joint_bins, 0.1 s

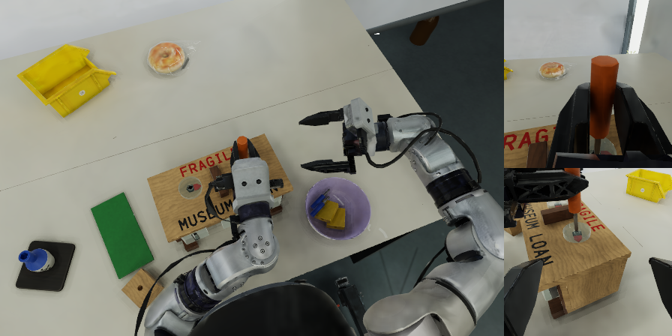R joints -34 -74 22 16 64 0 69, 314 -177 184, 35 91 -24, 93 -36 0, 82. L joints -48 2 -47 -22 -42 38 72, 336 -66 205, 98 -19 -2, -19 -98 0, 15. Camera 82 8 688, 40 -14 -91, -34 -94 0

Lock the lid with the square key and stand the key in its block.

128 128 128 128 128 128 128 254 130 128 127 128 130 127 127 0
